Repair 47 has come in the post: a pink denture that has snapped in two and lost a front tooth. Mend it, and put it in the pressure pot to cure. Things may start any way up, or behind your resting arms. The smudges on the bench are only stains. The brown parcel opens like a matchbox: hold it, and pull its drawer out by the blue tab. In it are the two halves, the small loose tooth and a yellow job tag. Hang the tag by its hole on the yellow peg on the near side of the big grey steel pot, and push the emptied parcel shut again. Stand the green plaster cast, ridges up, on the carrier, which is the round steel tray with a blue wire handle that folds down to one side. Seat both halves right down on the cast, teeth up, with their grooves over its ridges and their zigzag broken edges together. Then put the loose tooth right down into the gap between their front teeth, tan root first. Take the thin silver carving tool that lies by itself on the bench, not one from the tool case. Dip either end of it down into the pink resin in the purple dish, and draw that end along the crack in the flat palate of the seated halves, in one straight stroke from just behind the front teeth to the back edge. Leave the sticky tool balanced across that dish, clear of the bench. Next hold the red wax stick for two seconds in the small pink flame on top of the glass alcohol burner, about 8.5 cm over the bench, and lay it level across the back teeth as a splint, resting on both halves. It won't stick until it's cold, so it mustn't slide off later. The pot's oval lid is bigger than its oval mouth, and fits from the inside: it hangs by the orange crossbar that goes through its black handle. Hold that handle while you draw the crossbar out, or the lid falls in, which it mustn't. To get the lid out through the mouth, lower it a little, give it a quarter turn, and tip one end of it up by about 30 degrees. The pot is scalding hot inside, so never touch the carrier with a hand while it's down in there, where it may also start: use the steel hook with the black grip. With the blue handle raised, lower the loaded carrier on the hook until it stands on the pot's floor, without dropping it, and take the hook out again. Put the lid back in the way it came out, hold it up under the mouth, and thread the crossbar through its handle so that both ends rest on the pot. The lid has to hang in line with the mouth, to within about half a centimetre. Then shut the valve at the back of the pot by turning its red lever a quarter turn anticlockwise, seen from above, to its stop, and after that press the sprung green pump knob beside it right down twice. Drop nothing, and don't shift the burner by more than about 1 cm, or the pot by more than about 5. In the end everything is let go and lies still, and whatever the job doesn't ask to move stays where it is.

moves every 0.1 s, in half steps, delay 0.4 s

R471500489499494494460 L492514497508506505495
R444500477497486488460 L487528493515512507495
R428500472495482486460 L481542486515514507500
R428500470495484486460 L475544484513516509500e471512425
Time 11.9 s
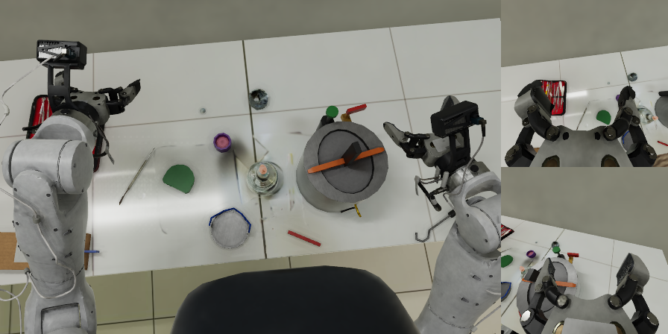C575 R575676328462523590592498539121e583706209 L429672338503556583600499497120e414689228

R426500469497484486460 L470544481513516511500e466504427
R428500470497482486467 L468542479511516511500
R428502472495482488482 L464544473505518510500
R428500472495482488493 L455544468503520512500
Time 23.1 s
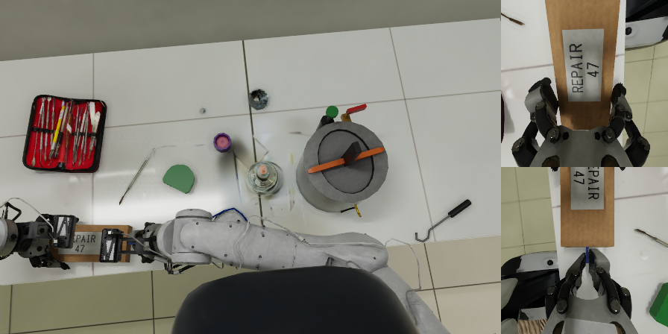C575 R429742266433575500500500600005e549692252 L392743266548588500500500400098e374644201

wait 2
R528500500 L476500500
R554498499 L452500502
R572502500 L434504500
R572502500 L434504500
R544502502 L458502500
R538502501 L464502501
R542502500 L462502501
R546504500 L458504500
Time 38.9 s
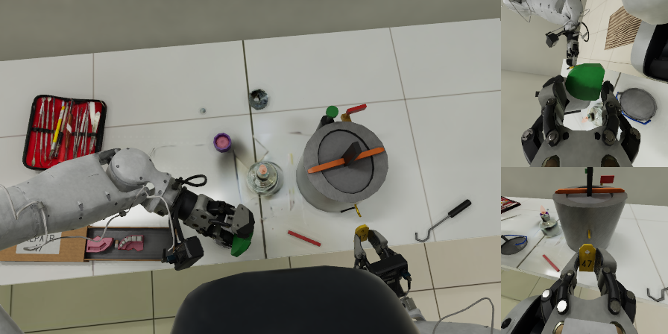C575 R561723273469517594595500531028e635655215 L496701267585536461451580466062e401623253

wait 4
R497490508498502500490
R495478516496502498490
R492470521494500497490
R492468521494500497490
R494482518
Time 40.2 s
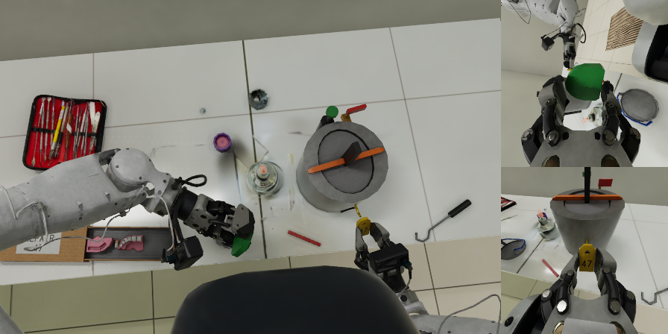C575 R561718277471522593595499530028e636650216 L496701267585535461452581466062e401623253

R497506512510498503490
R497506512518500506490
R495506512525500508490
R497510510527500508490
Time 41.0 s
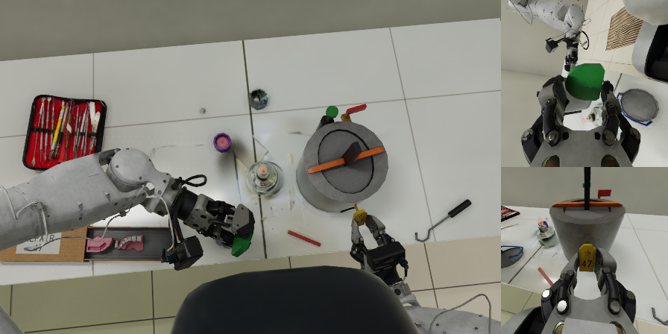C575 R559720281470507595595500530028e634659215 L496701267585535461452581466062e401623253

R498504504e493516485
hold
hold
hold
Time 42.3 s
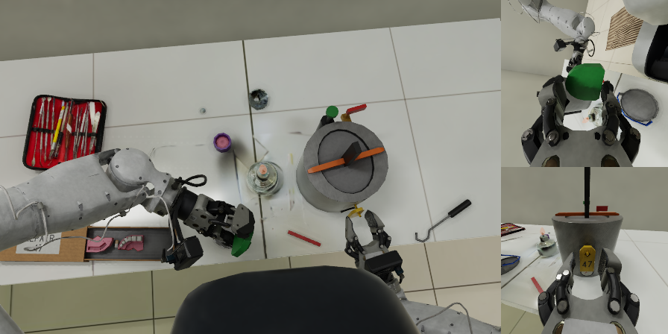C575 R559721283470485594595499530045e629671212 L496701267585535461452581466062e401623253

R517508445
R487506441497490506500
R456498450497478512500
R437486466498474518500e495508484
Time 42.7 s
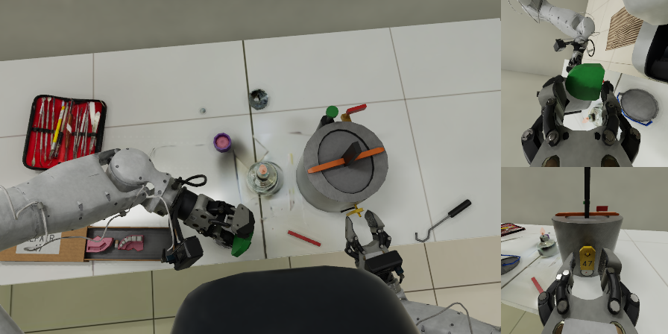C575 R559721282470484594595500530045e629671212 L496701267585535461452581466062e401623253

R432484480498474518500e493512485
R453488490499484512500
R451486492499482512500
R437482488501476516500
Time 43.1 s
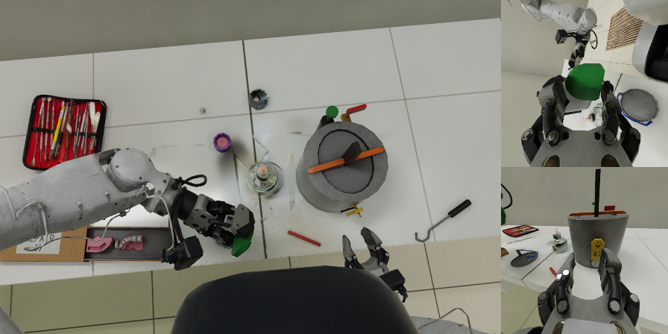C575 R554720272462483591592505540045e629670210 L496701267585535461452581466062e401623253

R451484492501482514500
R451486492499480514540
R437484488499474516540
R455488492501482512534e490516495
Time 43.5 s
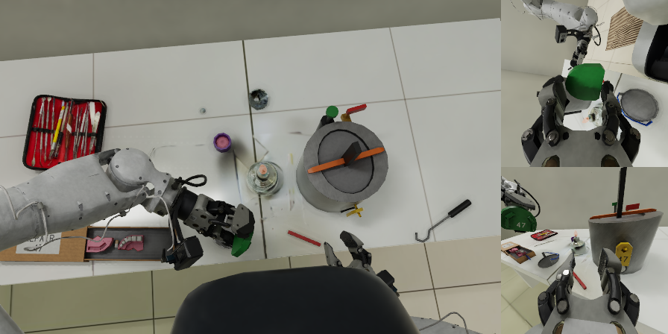C575 R543718269450479584583515553045e628673209 L496701267585535461452581466062e401623253

R456488494499482512516e488516495
R445486491499474514506
R436480492500470518500
R438482496498470518500
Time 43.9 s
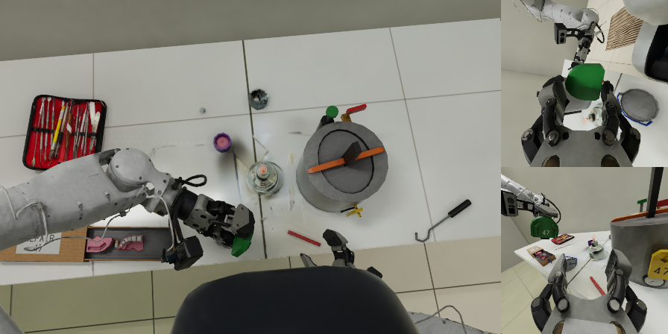C575 R531714267440474576572523565081e626676211 L496701267585535461452581466062e401623253

R440484497498468518500
R444484497499470516500
R468492501499482508500
R472492501499484508500
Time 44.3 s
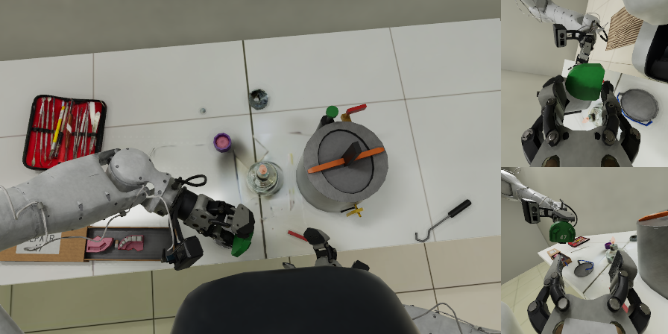C575 R520711265430467564555532577092e623680212 L496701267585535461452581466062e401623253

R468494497499480510500
R466490499501480512500
R482496500499490506500
R484498501500492504500
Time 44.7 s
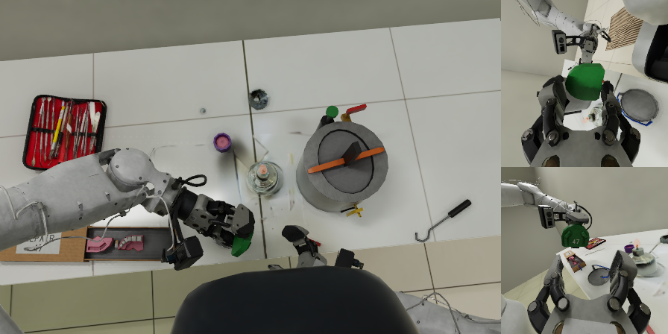C575 R511708265423461551537538585092e620684215 L496701267585535461452581466062e401623253

R482498498500490504500
R482496500499490506500
R484496499500490504500
R484498499500490504500
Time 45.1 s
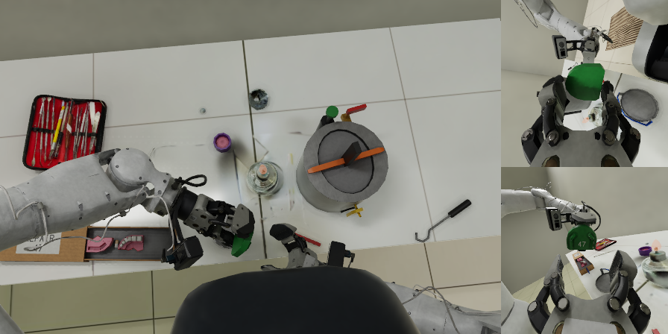C575 R506707264421457543526540588092e617686218 L496701267585535461452581466062e401623253

R486498501500492504500e486512499
R486498499500492504500e488512497
R494498501
hold
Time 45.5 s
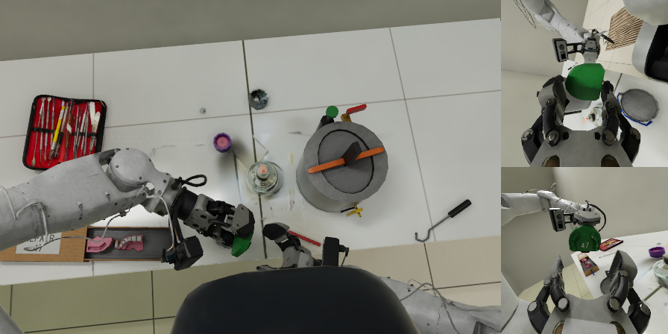C575 R503706264419454537518541589092e615688220 L496701267585535461452581466062e401623253

hold
hold
hold
hold
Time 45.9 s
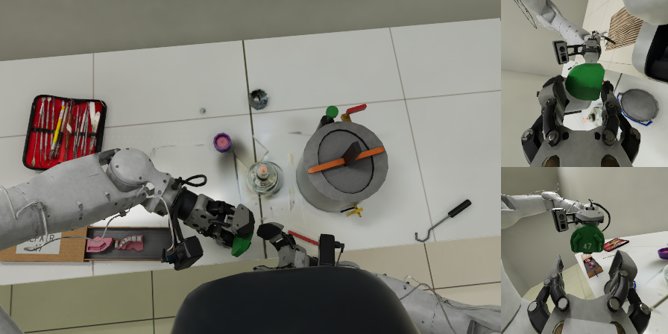C575 R501705264419452534513542590092e613690220 L496701267585535461452581466062e401623253

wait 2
R488494505
R477488508
R477484510
R487488507
R491490505
R490490505
R487488507
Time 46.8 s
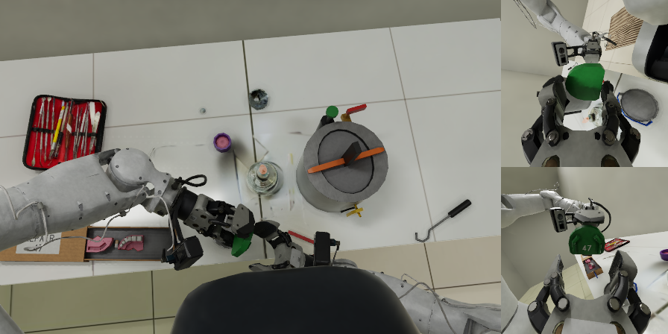C575 R498705265418453534513542590092e612690220 L496701267585535461452581466062e401623253

R487490507
R487490507
R488490505500502502500
R494492503500502502491
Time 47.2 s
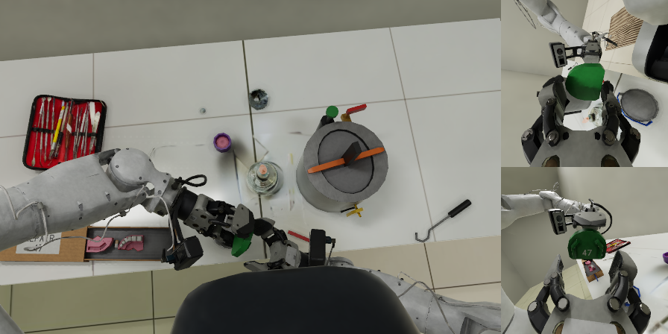C575 R496703266419453534513542590092e611691221 L496701267585535461452581466062e401623253

R498496502500502502491
R500498500500502500482
R500498500500500500482
R502500500500500500482
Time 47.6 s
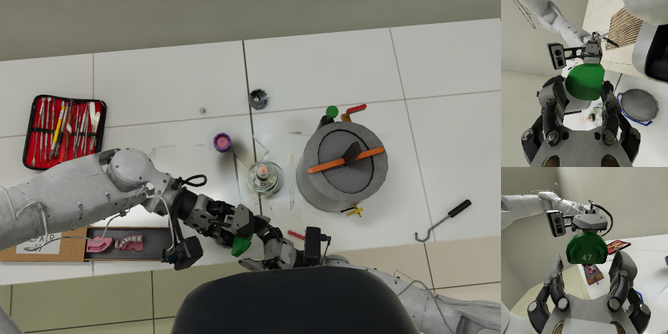C575 R493702267419452534513542590091e610692221 L496701267585535461452581466062e401623253

R502500500500500500482
R502500500500500500491
R502500500500500500491
R502500500500500500491
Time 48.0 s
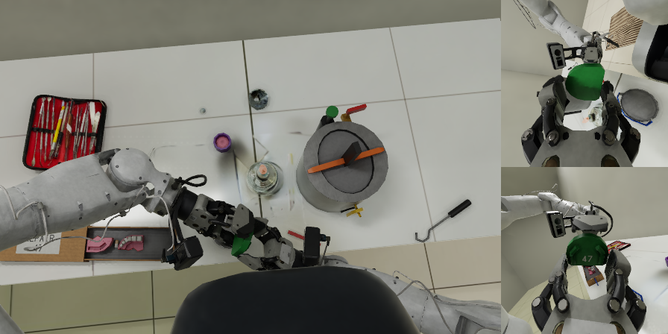C575 R493701267419452534514542590074e609692221 L496701267585534461452581466062e401623253

hold
hold
hold
L500500500500500500516
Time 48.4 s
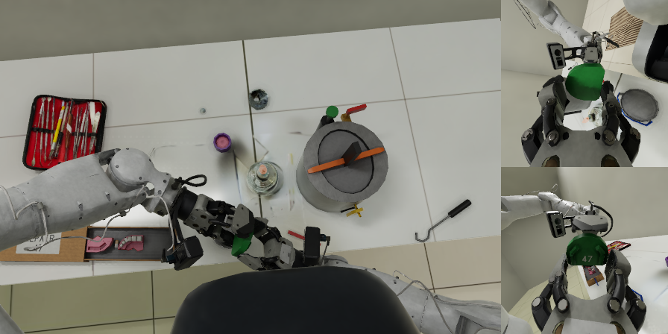C575 R493701267419452534514542590074e609692221 L496701267585534461452581466062e401623253

L500500500500500500516
L500500500500500500512
hold
hold
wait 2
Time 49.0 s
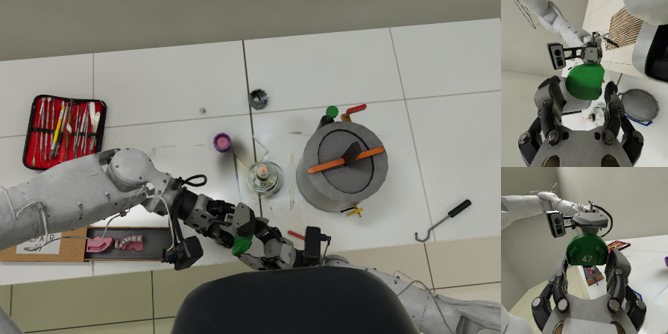C575 R494701267419452534514541590074e610692221 L496701267585534461452581466075e401623253

L475490510
L450482522
R496508502499496486490 L434496522499488512500
R494518503499494470490 L430512514496478524500
R495518508499494464490 L436520500494474528500
R495514506501492464490 L442522497494474526500
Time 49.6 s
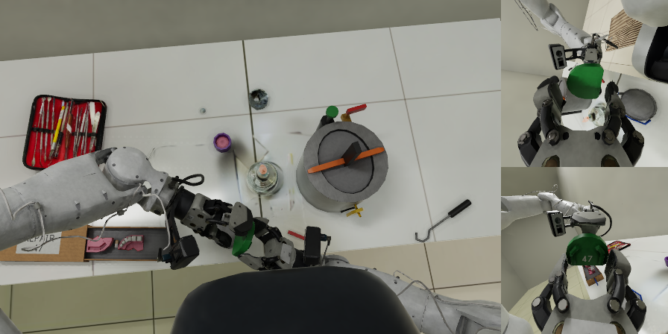C575 R494701267419452534514541590074e610692222 L494699268585534460452581466076e399622251

R495514506501492464490 L444522493494476526491
R495514508501492466490 L444522493494476528491
R495514508501492466490 L446520493494474528482e463490442
R495514508501492464490 L446522493494474526482e465494441
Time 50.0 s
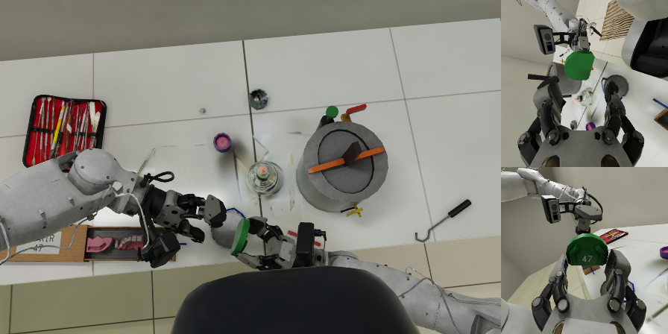C575 R492706268410471531518540590074e615687223 L480702271584546472446572456076e392617243

R495512508501492464490 L446520495494474524482
R495512508501492466490 L446520495494476526489
R495512510501492466490e501492512 L446520495494476526494
R495514508501492464490e497498514 L446522495494474526500
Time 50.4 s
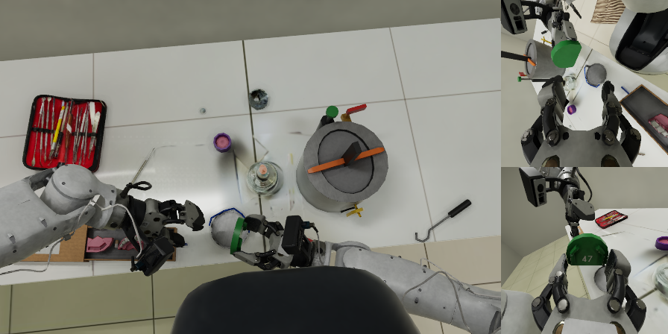C575 R491710269403496526523535591074e619681226 L469707270578561484443558442060e386614233

R493512509501494466490 L446522495494474526500
R491510507501492466490 L446520493494476526500
R491510507501492466490 L446520493494476526500e484510458
R491510507501492466490 L446522493494474526500e485514463
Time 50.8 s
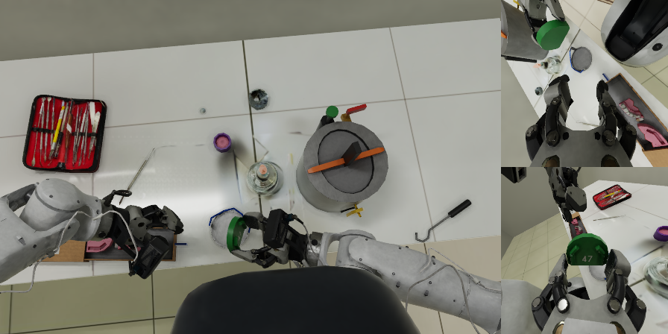C575 R490715270405522520526529592074e621678229 L457712269567574495445544429045e381613224

R491512505501492466490 L448520495494474526500
R491512505501492466490 L448520493494476526500
R490512505499490466490 L448522493494476526500
R490514505499490466490 L446524493494476526500
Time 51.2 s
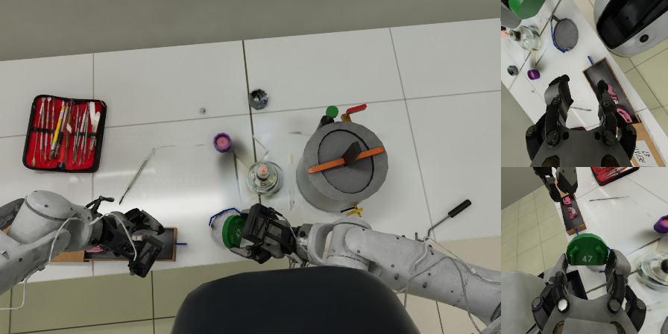C575 R489720271413547515528522594074e618679235 L446717268551586502452530418044e378613216

R491516509501492466490 L446522493494476526500
R493518507501492464490e438514547 L447522491494476526500e511480517
R493518507501492464490e431510548 L447524491492476527500e515476529
R491516507501492466490 L442524493491476529500
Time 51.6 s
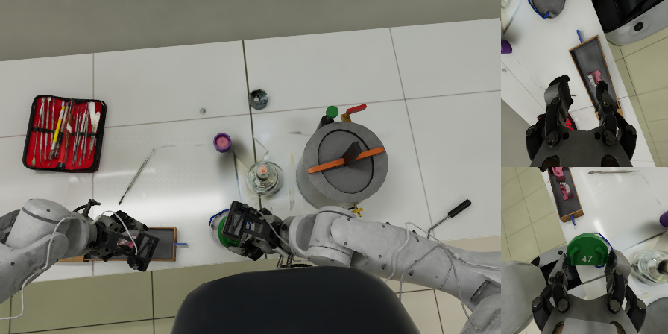C575 R488723272427568510527516595074e610681244 L434722268534594506464519408044e377614213

R491516509501492466490 L444524493494478528500
R493516509501492468490 L450520494494480524500
R493510507500494478490e458470546 L466514495495486516500
R497508506500496482490e468462543 L472512498497488514500
